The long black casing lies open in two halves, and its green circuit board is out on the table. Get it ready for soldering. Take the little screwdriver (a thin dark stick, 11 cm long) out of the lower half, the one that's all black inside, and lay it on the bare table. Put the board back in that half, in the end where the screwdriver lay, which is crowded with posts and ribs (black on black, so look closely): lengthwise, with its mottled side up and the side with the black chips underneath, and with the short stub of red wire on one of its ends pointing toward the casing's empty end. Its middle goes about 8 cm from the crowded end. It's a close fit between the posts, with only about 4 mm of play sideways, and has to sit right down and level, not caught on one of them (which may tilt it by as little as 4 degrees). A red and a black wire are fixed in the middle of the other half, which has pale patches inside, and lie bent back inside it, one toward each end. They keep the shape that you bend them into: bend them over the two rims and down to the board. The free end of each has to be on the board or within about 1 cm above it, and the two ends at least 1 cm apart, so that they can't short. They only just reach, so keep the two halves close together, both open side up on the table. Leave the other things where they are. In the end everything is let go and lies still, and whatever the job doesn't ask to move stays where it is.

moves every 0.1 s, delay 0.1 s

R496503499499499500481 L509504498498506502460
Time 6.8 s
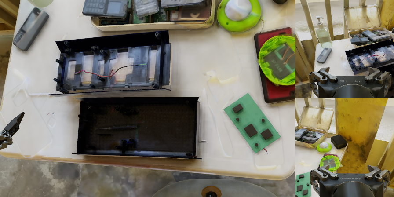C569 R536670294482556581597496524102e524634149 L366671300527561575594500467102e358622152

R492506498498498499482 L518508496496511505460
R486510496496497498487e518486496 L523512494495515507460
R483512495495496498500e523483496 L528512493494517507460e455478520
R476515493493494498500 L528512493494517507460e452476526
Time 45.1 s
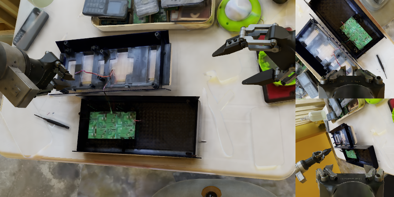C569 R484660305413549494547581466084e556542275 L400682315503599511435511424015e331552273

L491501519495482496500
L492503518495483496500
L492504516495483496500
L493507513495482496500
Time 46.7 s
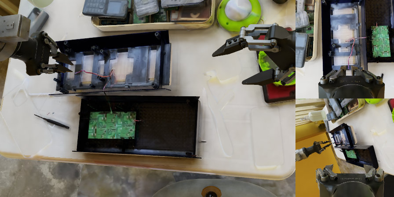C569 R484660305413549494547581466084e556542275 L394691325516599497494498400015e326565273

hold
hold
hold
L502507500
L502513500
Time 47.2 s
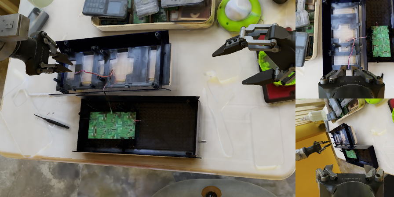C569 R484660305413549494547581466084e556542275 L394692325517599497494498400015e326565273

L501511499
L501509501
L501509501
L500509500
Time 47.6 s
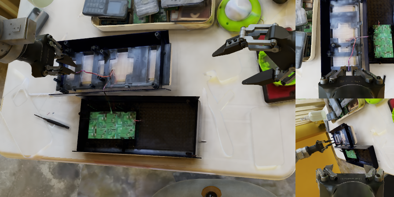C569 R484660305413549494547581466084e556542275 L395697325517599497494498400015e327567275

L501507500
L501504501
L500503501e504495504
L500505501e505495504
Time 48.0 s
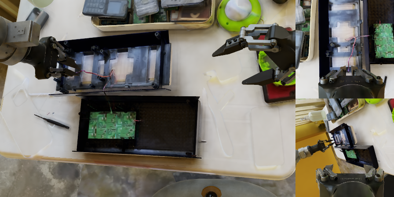C569 R484660305413549494547581466084e556542275 L395699324517599497494497400015e328568276

L499506501
L499505500
L499503500
hold
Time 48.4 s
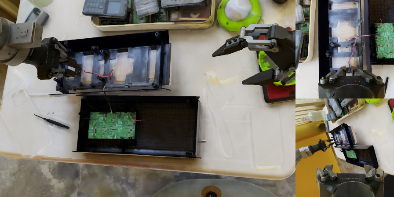C569 R484660305413549494547581466084e556542275 L395700325517599497494498400015e329568278

L500501500500499500484
L500501499500499500484
L499501499500500500492
L500500499e502496501
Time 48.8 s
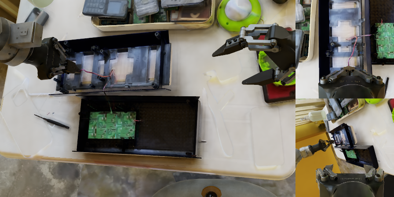C569 R484660305413549494547581466084e556542275 L395701325517599497495498400001e329568278

Le502496501
hold
hold
hold
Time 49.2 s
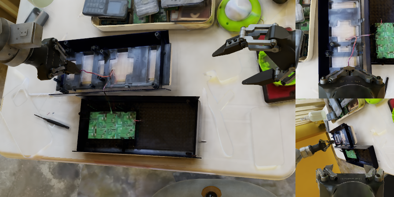C569 R484660305413549494547581466084e556542275 L395701325517599497495498400001e329567277

L501490498501494499499
L501479495501489499499
L504476490501485498499
L507478488502483498499
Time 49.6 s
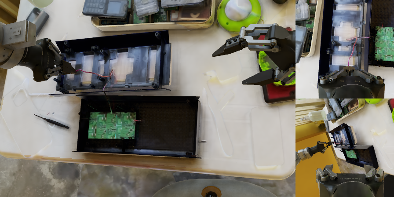C569 R484660305413549494547581466084e556542275 L394696323518598500507499400001e326566273

L507484485501482498499e487498480
L509487485501482498499e490498483
L506491485501482499499
L507492484501482498499
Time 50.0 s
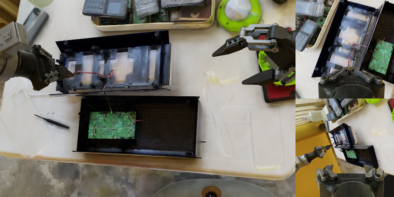C569 R484660305413549494547581466084e556542275 L396689318519598508538500408001e320565264

L506493485501483498499
L506495484501482499499e498494494
L506497484501482499499e498498496
L508498484501483498499
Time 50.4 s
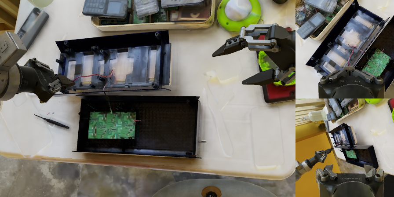C569 R484660305413549494547581466084e556542275 L398687313518597515560501420001e319563261

L508500485501482498499
L509502484501482498499e505497508
L510502484500482498499e508494513
L508503484500482499499
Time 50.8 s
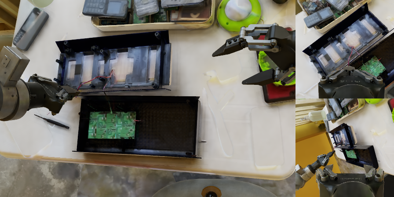C569 R484660305413549494547581466084e556542275 L400687307516596522580500440001e320564262

L509505485501482498499
L509507484501482498499
L509512484500482498499
L510517485500482498499
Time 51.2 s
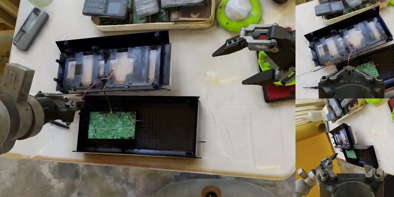C569 R484660305413549494547581466084e556542275 L404690301511595528595499468001e324567270

L508522490500483499499
L507522494500486499499
L504518499501490500499e510523515
L501515502500494500499e505519508
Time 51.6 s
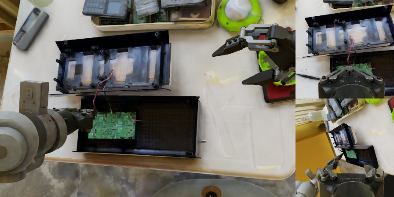C569 R484660305413549494547581466084e556542275 L406698297506595531599497488001e330575280

L501513505500496499499
L500510507501496500499
L500509505
L500506504
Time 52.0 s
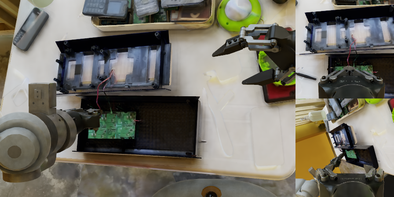C569 R484660305413549494547581466084e556542275 L407702299505595531600497492001e332579282

L499505504500499500499
L500506503
L500507503
L500507503
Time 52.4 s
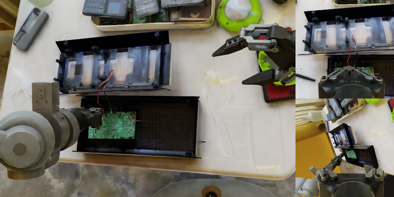C569 R484660305413549494547581466084e556542275 L407704300505595531600497493001e333580283

L500505503
L499503502
hold
hold
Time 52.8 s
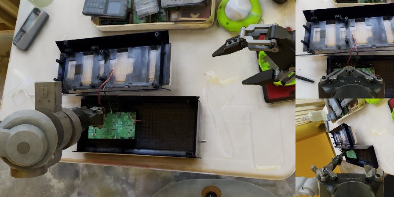C569 R484660305413549494547581466084e556542275 L407705300505595531600497493001e333581284

hold
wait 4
L500500499500499500514
L500500499500499500511
L500491496500500500508
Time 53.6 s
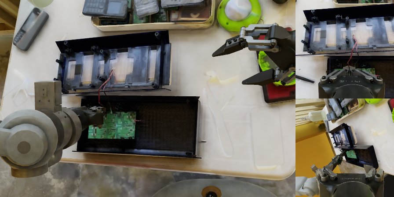C569 R484660305413549494547581466084e556542275 L407705300505595531600497494010e333580283

L500483494
L500470489
L499461485499500499500
L494459485495502495534e459487445
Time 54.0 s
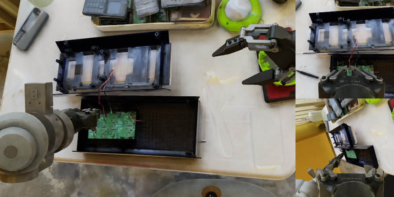C569 R484660305413549494547581466084e556542275 L406695296505595531600497494011e326577274

L488461486491503491534e446495416
L483468492490502489524
L483474496490502488507
L481482499491501490500
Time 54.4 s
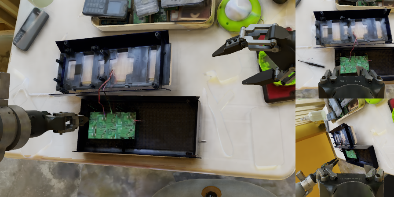C569 R484660305413549494547581466084e556542275 L400684291518597516598484490044e312576249

L482485502493501491500
L490491503497500495500
L496496506
L500498502
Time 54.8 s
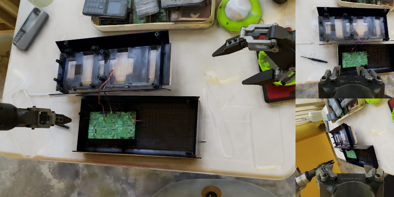C569 R484660305413549494547581466084e556542275 L395679290528596507596473491044e307583230

L500499502
hold
hold
hold
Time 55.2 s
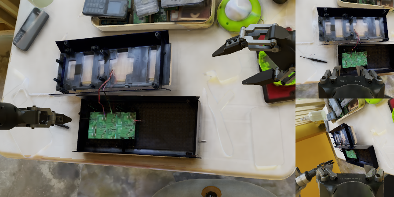C569 R484660305413549494547581466084e556542275 L395679290528596508596473491044e307583230

hold
hold
hold
hold
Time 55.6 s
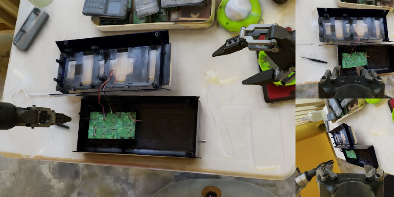C569 R484660305413549494547581466084e556542275 L395679291528596508596473491044e307583230

hold
hold
hold
hold
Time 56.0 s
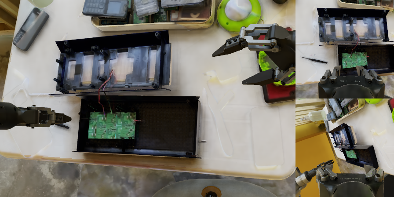C569 R484660305413549494547581466084e556542275 L395679291527596508596473491044e307583230

done
